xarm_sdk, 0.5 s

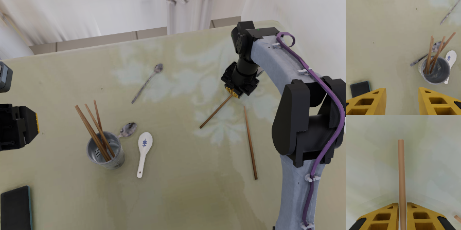R 460 -214 12, 0 1 -100, -75 -66 0, 4. L 277 274 303, 45 -1 -89, 1 -100 2, 28. Camera 97 19 698, 40 -4 -92, -9 -100 0
right.set_servo_cartesian([460.3, -214.5, 12.3, -179.8, 0.7, -48.9])
right.set_gripper_position(34)
left.set_servo_cartesian([277.5, 274.4, 302.8, 178.7, -26.9, 1.3])
left.set_gripper_position(254)

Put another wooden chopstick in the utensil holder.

right.set_servo_cartesian([442.1, -164.2, 102.0, -172.2, -6.1, -40.0])
right.set_gripper_position(0)
left.set_servo_cartesian([277.3, 274.7, 302.7, 178.8, -26.8, 1.4])
